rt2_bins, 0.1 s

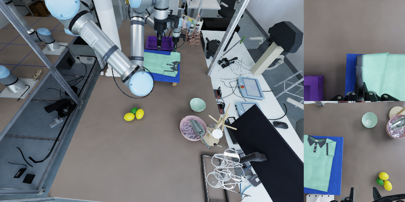R 421 -366 523, 0 0 -100, -1 -100 0, 42. L 600 192 133, 5 0 -100, -1 -100 0, 12. Camera 416 -1127 1000, -3 57 -82, 100 6 1

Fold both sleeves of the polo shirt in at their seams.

0 128 128 128 128 128 128 132 127 121 135 128 125 124 255
